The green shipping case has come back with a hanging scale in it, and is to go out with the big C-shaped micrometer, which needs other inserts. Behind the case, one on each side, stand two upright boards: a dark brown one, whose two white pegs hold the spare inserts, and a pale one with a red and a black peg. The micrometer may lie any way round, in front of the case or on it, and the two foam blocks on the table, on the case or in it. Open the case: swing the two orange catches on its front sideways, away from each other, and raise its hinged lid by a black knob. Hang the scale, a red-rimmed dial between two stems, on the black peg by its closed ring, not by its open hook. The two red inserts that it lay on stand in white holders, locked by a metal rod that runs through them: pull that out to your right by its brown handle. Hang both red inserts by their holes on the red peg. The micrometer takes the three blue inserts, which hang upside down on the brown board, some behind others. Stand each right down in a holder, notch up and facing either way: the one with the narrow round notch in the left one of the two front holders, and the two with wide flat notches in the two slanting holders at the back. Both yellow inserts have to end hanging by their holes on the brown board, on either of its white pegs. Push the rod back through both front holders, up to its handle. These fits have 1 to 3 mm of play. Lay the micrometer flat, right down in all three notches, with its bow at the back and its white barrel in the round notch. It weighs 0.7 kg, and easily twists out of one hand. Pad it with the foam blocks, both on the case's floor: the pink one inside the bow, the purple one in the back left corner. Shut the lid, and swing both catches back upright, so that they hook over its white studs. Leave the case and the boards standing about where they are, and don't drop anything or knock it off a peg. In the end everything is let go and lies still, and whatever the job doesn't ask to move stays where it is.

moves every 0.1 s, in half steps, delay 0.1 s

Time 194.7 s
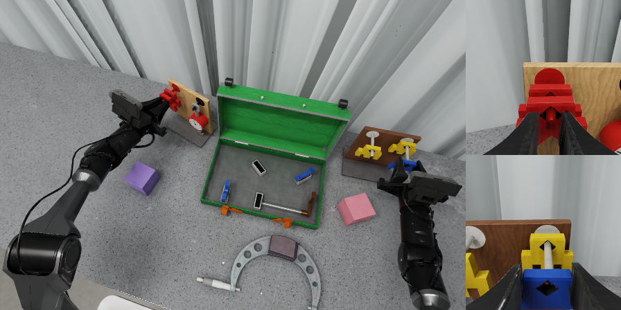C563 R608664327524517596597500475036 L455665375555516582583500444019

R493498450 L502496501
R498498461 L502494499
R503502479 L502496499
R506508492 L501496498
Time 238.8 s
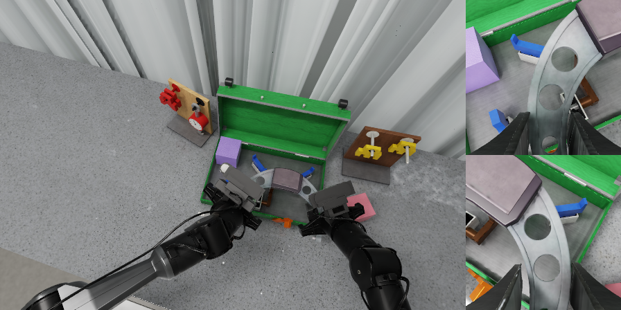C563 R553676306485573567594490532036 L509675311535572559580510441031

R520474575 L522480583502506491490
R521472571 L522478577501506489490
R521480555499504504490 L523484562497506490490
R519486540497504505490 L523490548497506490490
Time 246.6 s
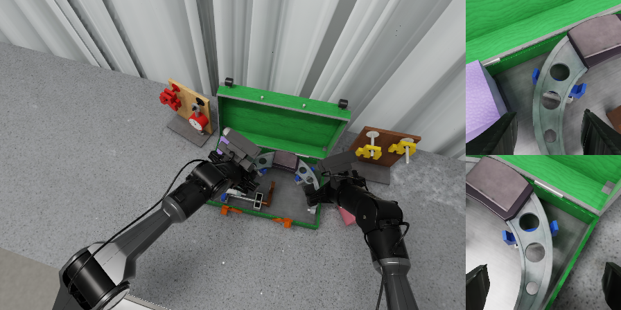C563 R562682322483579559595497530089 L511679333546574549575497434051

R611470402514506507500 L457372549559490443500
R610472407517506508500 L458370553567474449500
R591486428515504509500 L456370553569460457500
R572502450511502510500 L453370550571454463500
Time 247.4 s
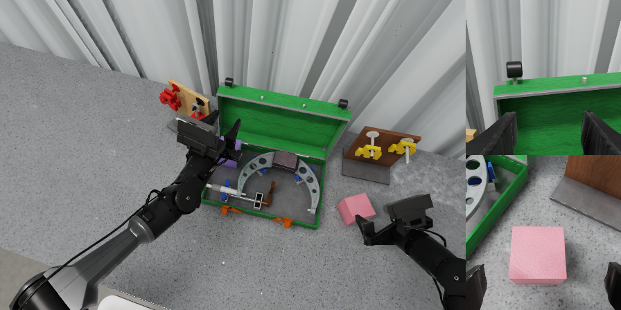C563 R589677301485570569596495526092 L498640347541505591591499459051

R487518506497498511500 L484470548515466500500
R486518504497498511500 L501496543505484505500
R486518504495500512500 L510506528504498507500
R486518504495500512500 L512504515504502507500
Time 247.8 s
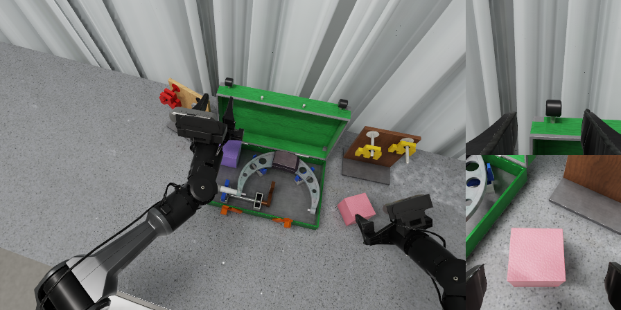C563 R589677301485570570596494526092 L495635354521497598598497479051

R490514503494500510500 L510500508504504507500
R490510501496500507500 L510494506503504505500
R491504498 L508494506503504505500
R492498500 L508494506506504507500
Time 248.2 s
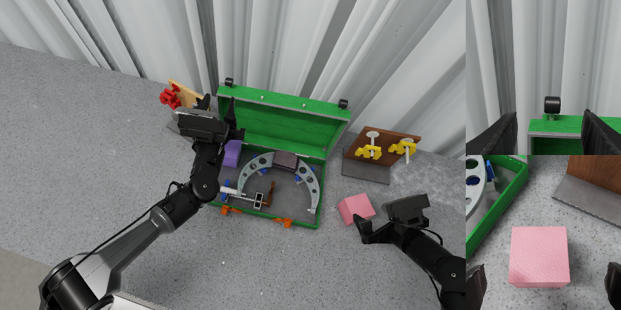C563 R588680302483570569597498525092 L495636354521497598598497479051

R494498500 L508498506504504507500
L509500504502504506500
L507500502
hold
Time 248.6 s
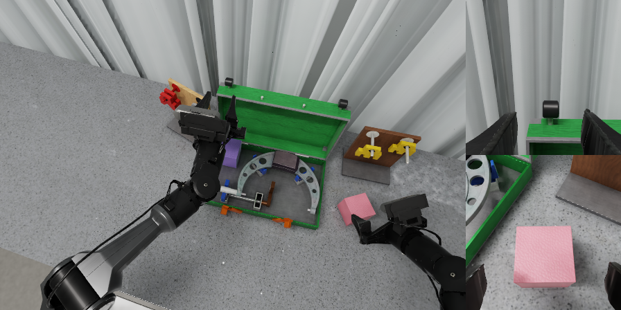C563 R587680302482571568597500525092 L496635355522496597598500478051

hold
hold
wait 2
R498518509 L505506519
R494538518 L511510541
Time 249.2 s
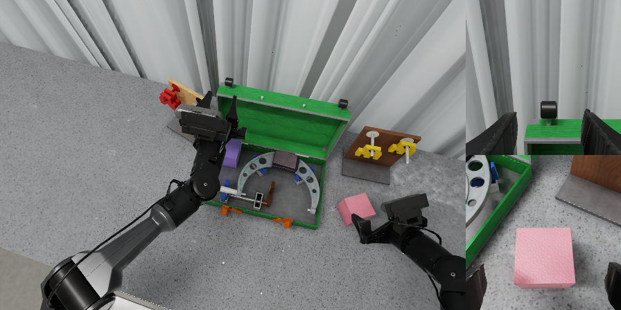C563 R587680302482571569597500526092 L496635356523496597597501477051

R494552524 L515516556
R495558528 L516518560
R497554526 L514516554
R498548523 L512512546
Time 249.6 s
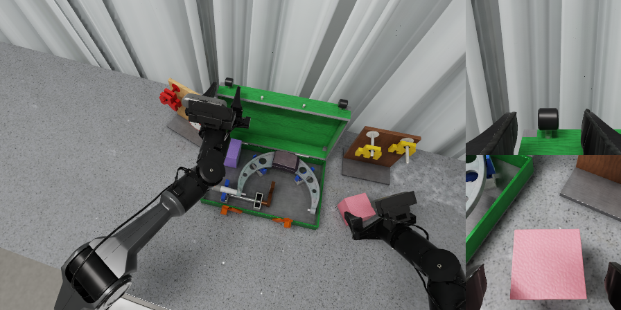C563 R585687306481571568597501526092 L499638365523496597597502478051

R500536516 L507504535
R501528510 L505498526
R501516504 L501494512
R502508499 L501496504
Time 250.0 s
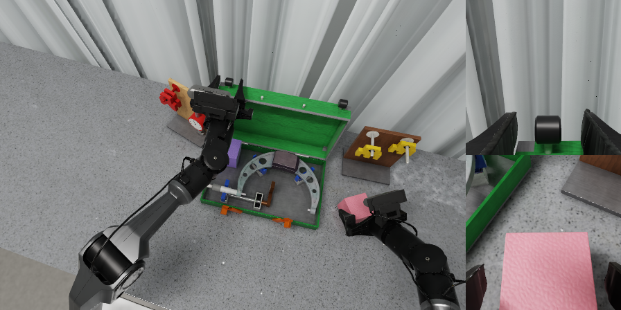C563 R585693309482571568597501526092 L500640371522496597597502478051

hold
R501502498
R501502496
hold
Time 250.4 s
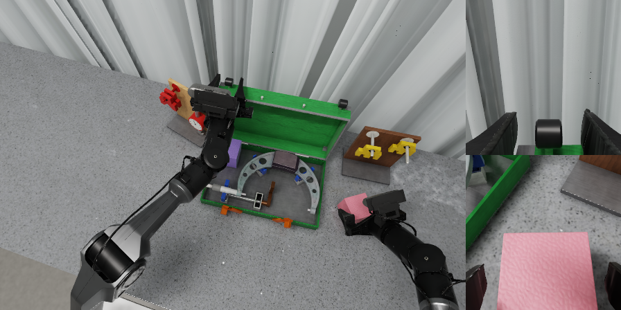C563 R585694309482571569597500525092 L500639372522496597598502478051

hold
hold
R500496500
R500496500
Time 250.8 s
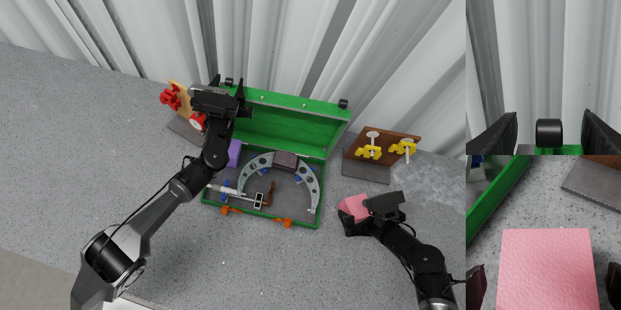C563 R585694309482571568597500526092 L500640372522496597598501478051

R500496500
hold
hold
hold
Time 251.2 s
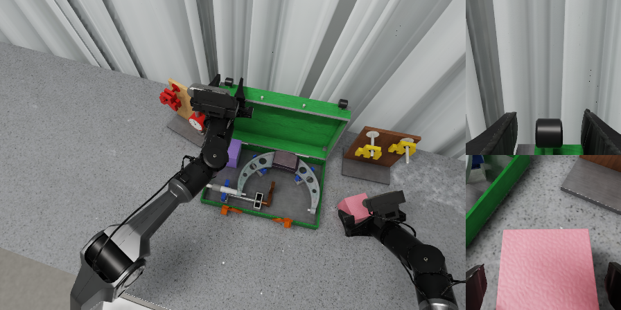C563 R585694309482571569597500526092 L500640372522497597597501478051

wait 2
R500500500500500500460 L499500498501500498460
R500500500500500500460 L499500498501500498460
R500500500500500500475 L499498498501500498472
R500500500500500500493 L500498500501498498491
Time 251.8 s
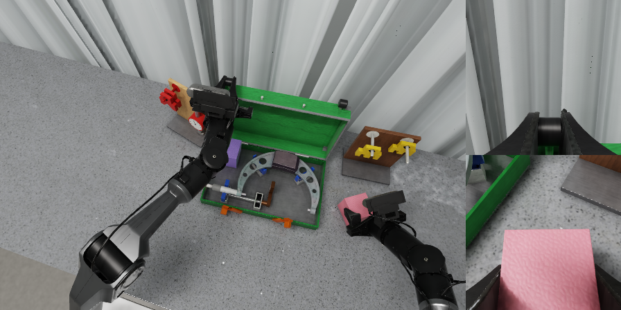C563 R585694309482571569597500526057 L500640372523496597597501477017

L500498500501500498492
L500498500500500500492
hold
hold
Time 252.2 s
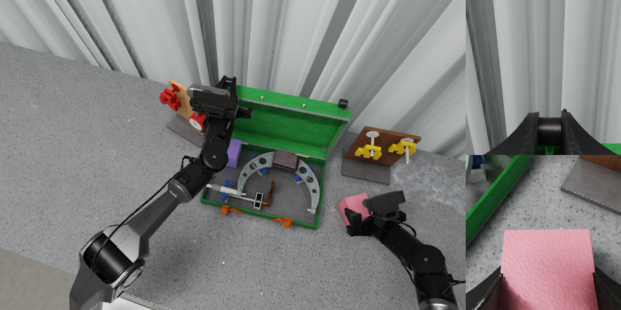C563 R585694309482571569597500526055 L500640372523496597597501477018

hold
hold
hold
hold
hold
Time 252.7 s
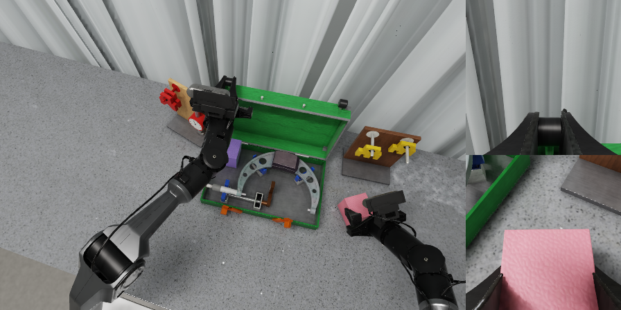C563 R585694309482571569597500526055 L500640372523496597597501477018

hold
hold
R500474500
R500448500
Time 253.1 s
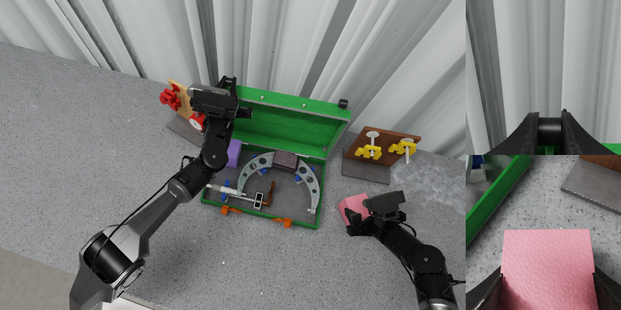C563 R585694309482571569597499526055 L500640372523497597597501477018

R488424501498502501500
R476414502496504499500
R452424505494510500500
R432436508491516498500
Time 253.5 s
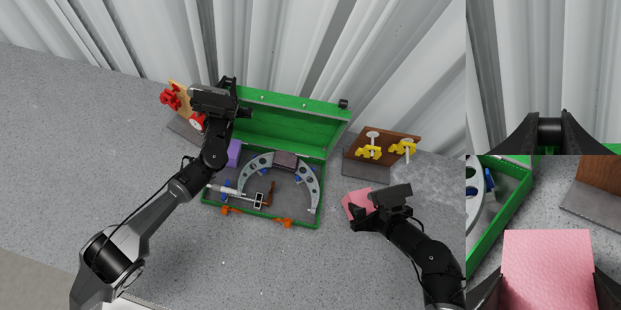C563 R583683309484571568597499524055 L500640372523497597597501477018

R417450514493520498500
R413454521495524497500
R408462529501526498500
R405466533505528497500
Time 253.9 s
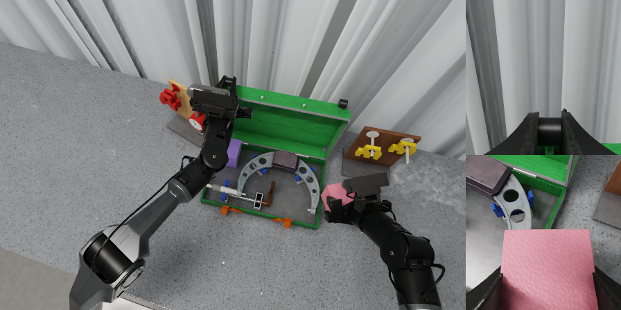C563 R566675310489576564599501516055 L500640372523497597597501477018

R402482543512528497500
R401494547515528496500
R425508545517522495500
R449512541519516495500
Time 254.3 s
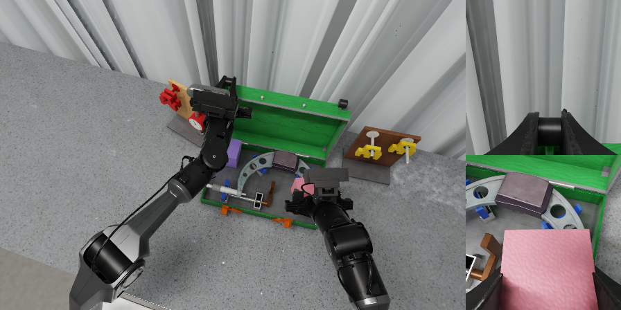C563 R547675313498576565600502501055 L500640372523497597597501477018

R481510536519508495500
R498508532517502493500
R507500525514498492500
R506490523514496490500
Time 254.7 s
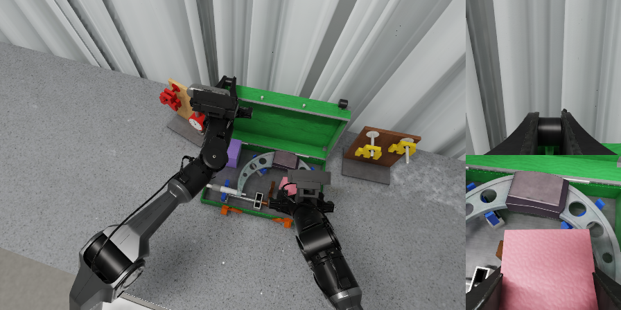C563 R542680315502575566600503494055 L500640372523497597597501477018

R506482523514496490500
R506480523514496490500
R506480523514496490500
R506480521514496490500
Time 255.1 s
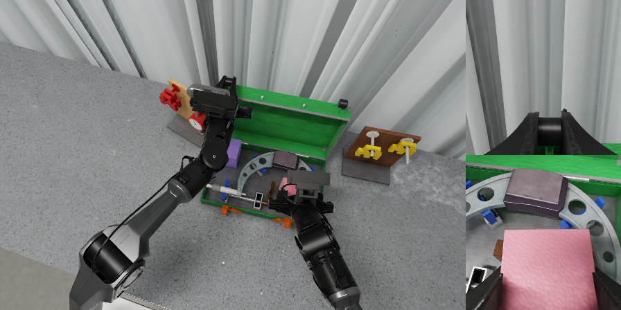C563 R542681315502574567600503494055 L500640372523497597597501477018

R505482519511496493500
R503488512507496494500
R504492507
R503492505
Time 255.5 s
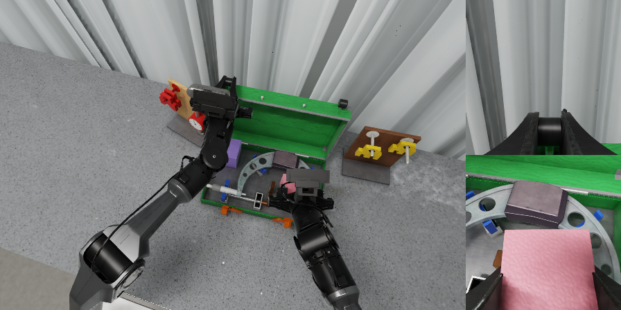C563 R542680317503571570600500495055 L500640372523497597597501477018

R503494503
R502496501
hold
hold
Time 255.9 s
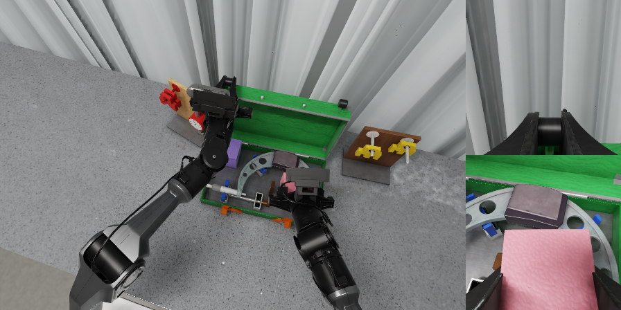C563 R542679318503571570600499496055 L500640372523497597597501477018

R502520501
R505538503
R504554501
R504564499
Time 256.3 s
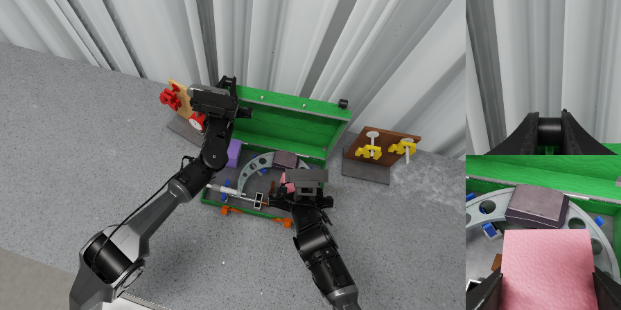C563 R542681319503570571600498497055 L500640372523497597597501477018

R503556497
R503548497
R503536497
R503530497
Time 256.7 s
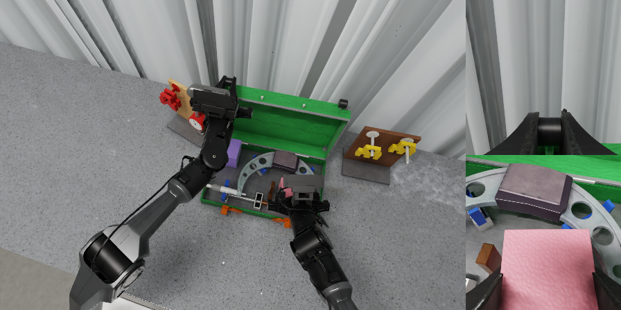C563 R543689319503570571600498497055 L500640372523497597597501477018

R503522495
R503516495
R504512493
R504510493
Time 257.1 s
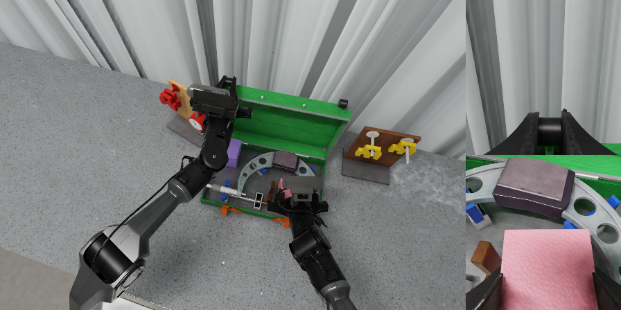C563 R542691319503569572600498497055 L500640372523497597597501477018

R504510493
R504510493
R504508493
R503504495
R503502497
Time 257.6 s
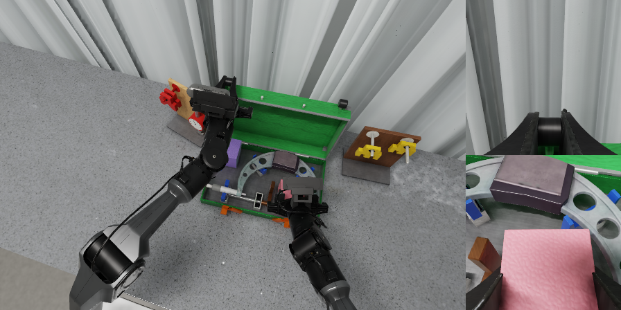C563 R543692319503570571600499497055 L500640372523497597597501477018

hold
hold
R501500498499502498518
R501500498499502498518
R501500498499502498510
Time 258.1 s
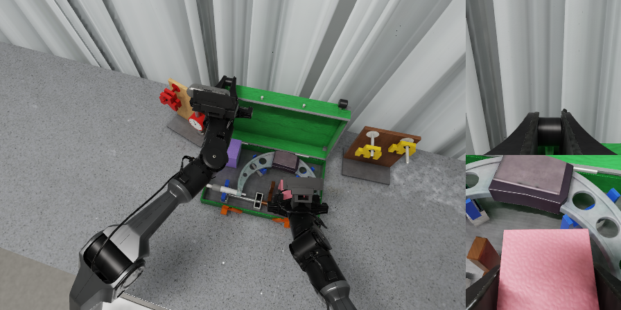C563 R543692319504570571600499496067 L500640372523497597597501477018

hold
hold
hold
hold
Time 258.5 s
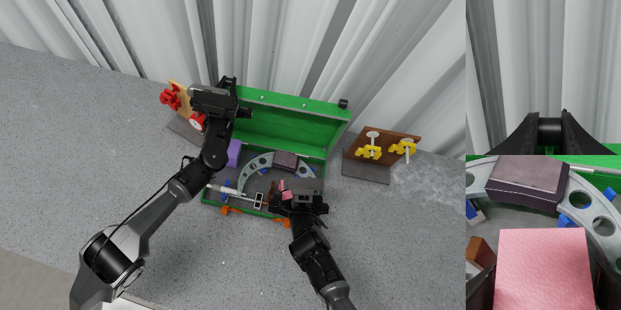C563 R543692318504570571600498495072 L500640372523497597597501477018

R498474499
R499448496
R500426477501494504500
R497414457502488506500
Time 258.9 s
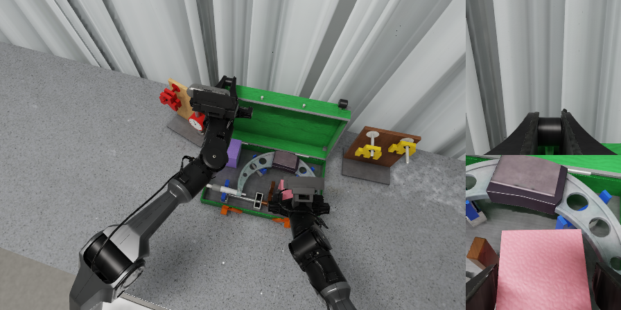C563 R543689317505571570600498495072 L500640372523497597597501477018

R498446430507480511500
R501486411510474514500
R504520408516476514500
R501526417523478515500
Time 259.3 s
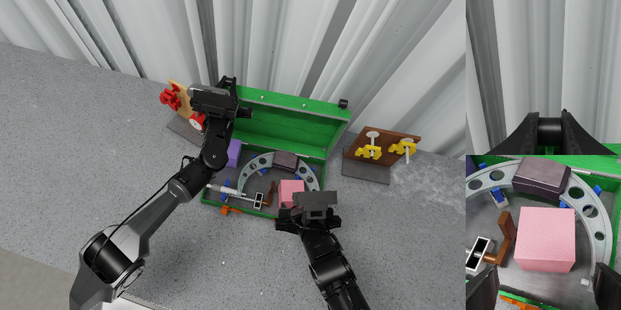C563 R543680306496570571600502504072 L500640372523497597597501477018

R502522429532484512484
R506520436540488510484
R511518449543494507492
R516516459542500503500
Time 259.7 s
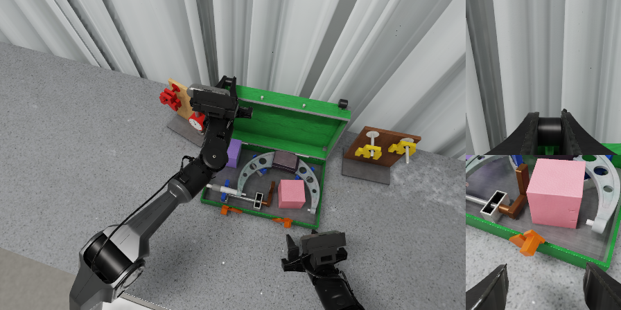C563 R544687288483559579598505518057 L500640372523497597597501477018

R518508475535504499500
R517502487528508497500
R511496503520508499500
R509494512513508501500
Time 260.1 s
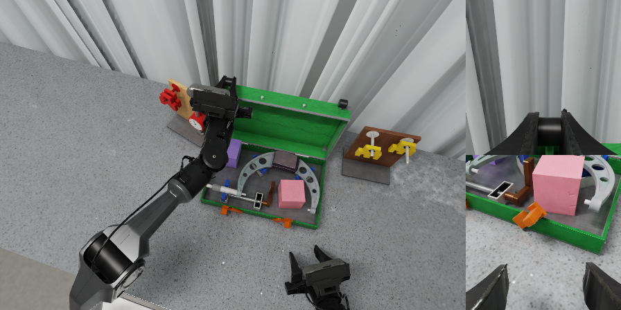C563 R546689280482547587598500521057 L500640372523497597597501477018

R508494516509506502500
R508496516507506502500
R508496516507506502500
R508496516507506502500
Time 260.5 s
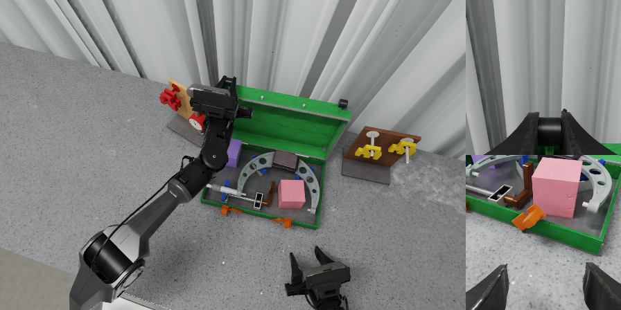C563 R546689280482545588598499520057 L500640372523497597597501477018

R508500514504506501500
R505504511
R503504505
hold
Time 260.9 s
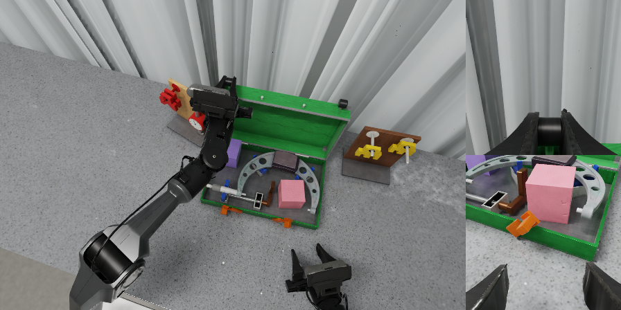C563 R547688282484542589598499517057 L500640372523497597597501477018

hold
hold
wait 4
L492500471498500501490
L485500442494500500490
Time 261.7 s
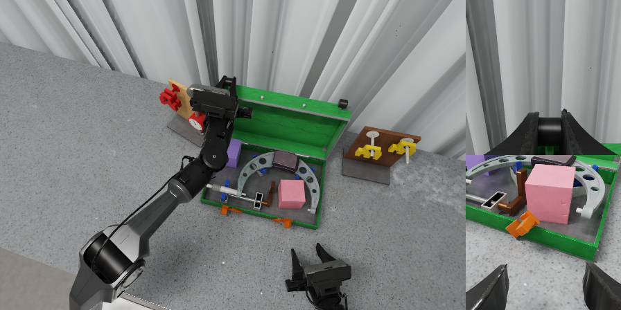C563 R547689282485542589598499517057 L500640371523497597597501477018

L478504423490498501490
L476508417488498501490
L475516415486498504490
L475522415486498504490
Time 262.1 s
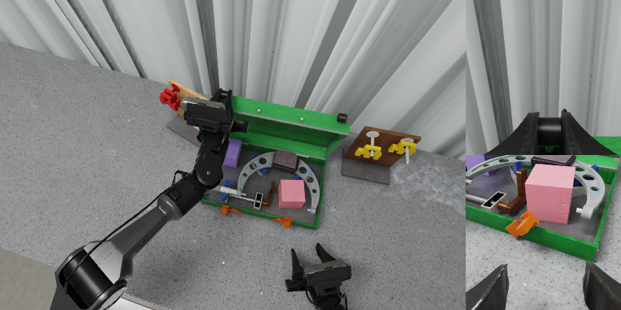C563 R547689282485542589598499517057 L497639359523501597597501477018

L475528415486498504490
L476534417486498504490
L477540421488498503490
L478546425488498503490
